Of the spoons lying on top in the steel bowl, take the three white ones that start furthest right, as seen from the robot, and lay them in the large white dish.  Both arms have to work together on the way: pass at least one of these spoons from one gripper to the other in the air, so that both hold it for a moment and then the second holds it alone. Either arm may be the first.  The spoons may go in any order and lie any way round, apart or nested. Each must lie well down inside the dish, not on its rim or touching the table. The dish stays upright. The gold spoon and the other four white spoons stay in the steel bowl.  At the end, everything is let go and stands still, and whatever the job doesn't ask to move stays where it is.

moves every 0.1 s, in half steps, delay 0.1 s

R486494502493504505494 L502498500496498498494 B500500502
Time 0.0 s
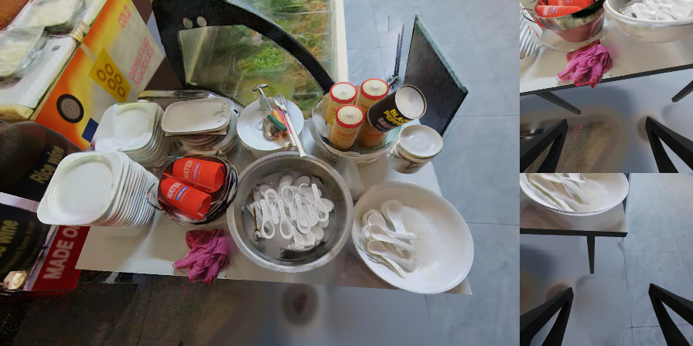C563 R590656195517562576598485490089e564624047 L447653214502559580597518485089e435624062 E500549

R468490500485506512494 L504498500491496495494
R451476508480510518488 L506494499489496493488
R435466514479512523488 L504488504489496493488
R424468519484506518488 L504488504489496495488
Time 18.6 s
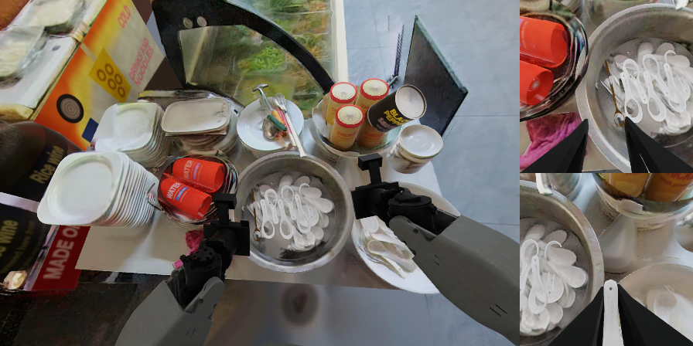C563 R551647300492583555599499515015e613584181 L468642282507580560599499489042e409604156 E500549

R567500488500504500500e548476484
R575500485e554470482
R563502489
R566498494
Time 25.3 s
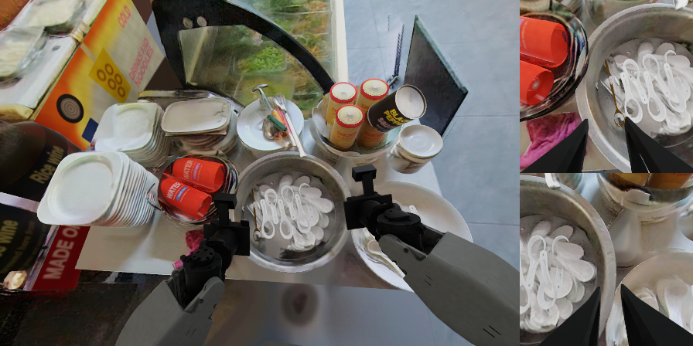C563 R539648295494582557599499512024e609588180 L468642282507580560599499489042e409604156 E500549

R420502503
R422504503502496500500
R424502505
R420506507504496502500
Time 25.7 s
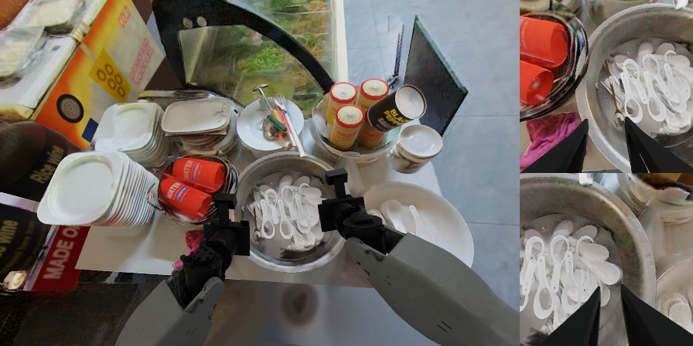C563 R525651294492582557599499514024e599590183 L468642282507580560599499489042e409604156 E500549

R423512511504496502500
R431516510
R455506507502498500500
R471510511
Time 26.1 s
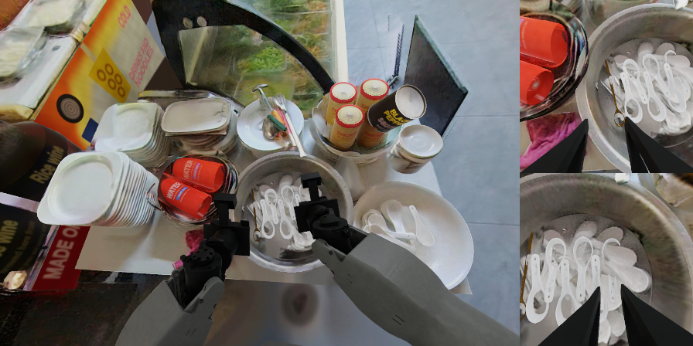C563 R512655296491581558599499516024e590592186 L468642282507580560599499489042e409604156 E500549

R486520516
R496526519e472504501
R491522513e474506499
R487516508
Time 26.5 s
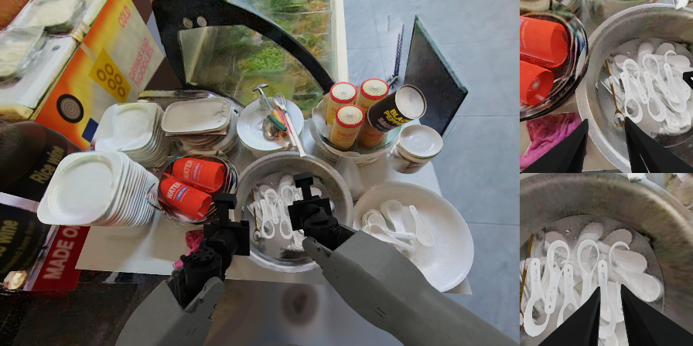C563 R512659299492580559599498515024e586592187 L468642282507580560599499489042e409604156 E500549

R486510500
R494508501
R496508504
R501514506
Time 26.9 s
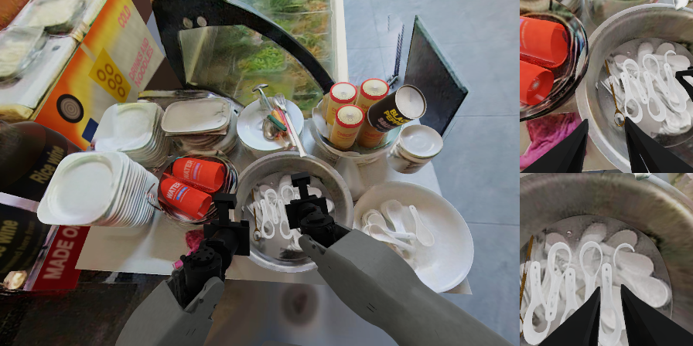C563 R510661300491580559599499516024e583593187 L468642282507580560599499489042e409604156 E500549

R498508504
R496504504
R495504505
R496502504
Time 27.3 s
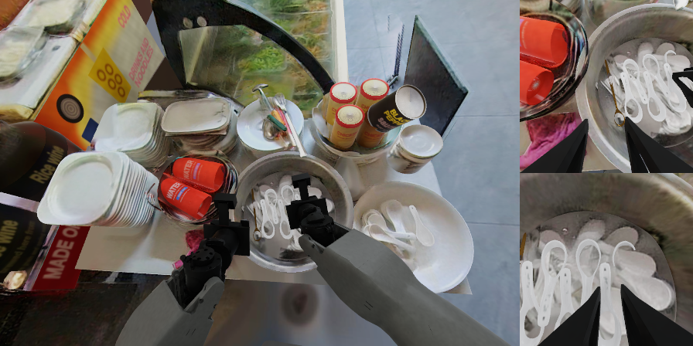C563 R510664300491581558599499516024e582593187 L468642282507580560599499489042e409604156 E500549

R496498502
R498496502
R498496502
R498496502
R498496502
R498494502
R498494500
R500494502
R500496502
R500496502
R500496500
R500496500
R496498502
R492502503500498500500
R493508505
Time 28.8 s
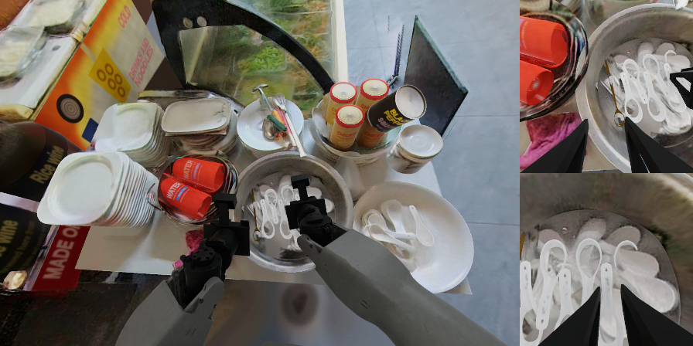C563 R509665300491581558599499516024e580593188 L468642282507580560599499489042e409604156 E500549

R495512507
R499514510
R499514510
R499510508
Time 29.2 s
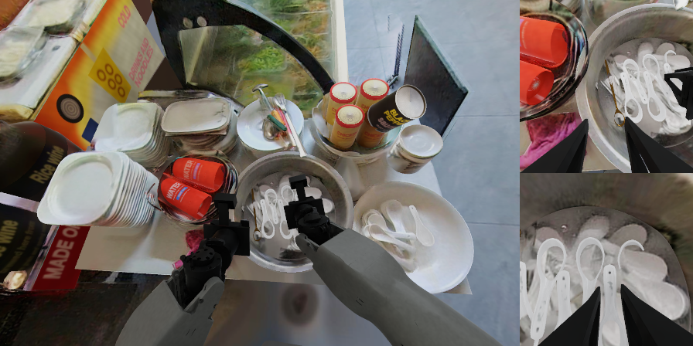C563 R508669301491581558599499517024e578593188 L468642282507580560599499489042e409604156 E500549

R499506506
R500502504500500500494
R500498502500500500494
R500496502500500500488
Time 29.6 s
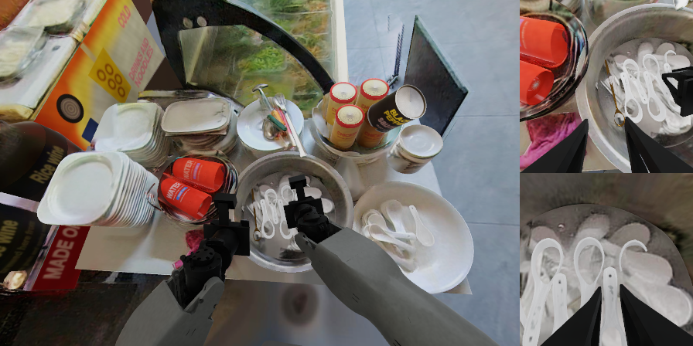C563 R508670302491581558599499517018e577592189 L468642282507580560599499489042e409604156 E500549

R500496502500500500490
R500496500500500500491
R500496502500500500492
R500496502500500500495
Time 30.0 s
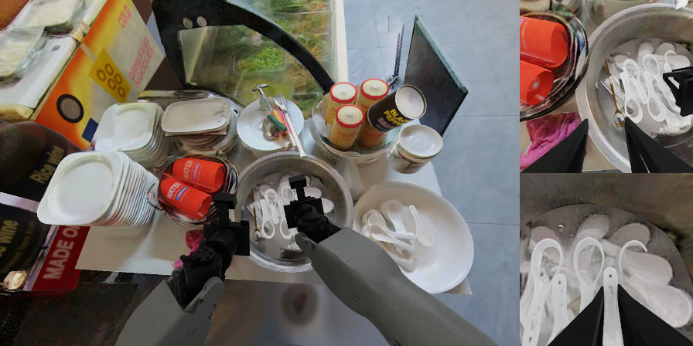C563 R508670302491581558599499517015e577592189 L468642282507580560599499489042e409604156 E500549

R500496502500500500504
R501490494
R502484486
R506482481
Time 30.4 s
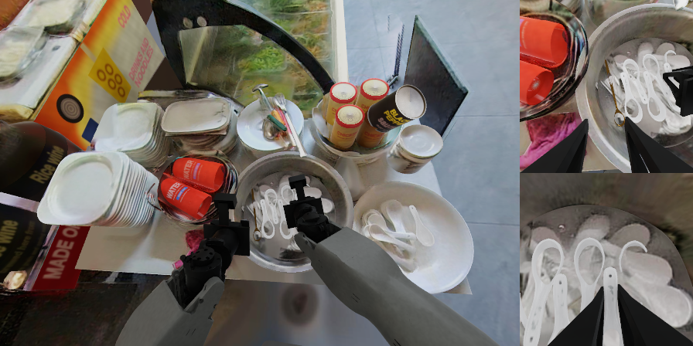C563 R507668302490580559598499517015e578593188 L468642282507580560599499489042e409604156 E500549

R512486478
R518476482
R520462486
R517442490
